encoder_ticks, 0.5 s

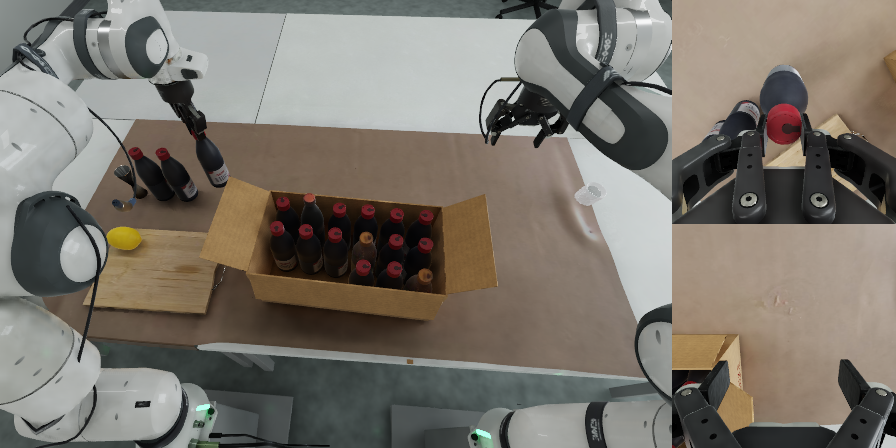R joints 3 -2 3 -95 -1 94 9, 550 -347 332, 0 -1 -100, -4 -100 1, 88. L joints 2 11 -5 -88 0 98 39, 619 412 259, -3 -1 -100, -64 -77 3, 32. Camera -7 -3 871, 52 5 -85, 7 -100 -1
2077,2027,2084,967,2040,3118,2152,88,2065,2178,1989,1046,2045,3167,2496,32

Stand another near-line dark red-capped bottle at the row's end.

2077,2027,2084,967,2040,3118,2152,88,2089,2138,2005,921,2047,3271,2548,0
